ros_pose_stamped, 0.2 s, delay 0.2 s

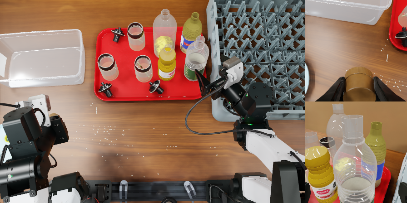R 362 -161 179, 85 50 -14, 51 -86 -1, 94. L 192 296 193, 62 15 -77, 24 -97 0, 31. Camera 18 5 889, 31 1 -95, -1 -100 -2
right_pose: {position: {x: 0.3617, y: -0.1605, z: 0.1785}, orientation: {x: -0.730, y: -0.194, z: -0.631, w: 0.176}}
right_gripper: {position: 0.0935}
left_pose: {position: {x: 0.1920, y: 0.2957, z: 0.1927}, orientation: {x: -0.933, y: -0.113, z: -0.339, w: 0.039}}
left_gripper: {position: 0.0315}

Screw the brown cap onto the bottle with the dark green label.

right_pose: {position: {x: 0.3999, y: -0.1377, z: 0.1573}, orientation: {x: -0.730, y: -0.188, z: -0.635, w: 0.171}}
right_gripper: {position: 0.0940}
left_gripper: {position: 0.0000}
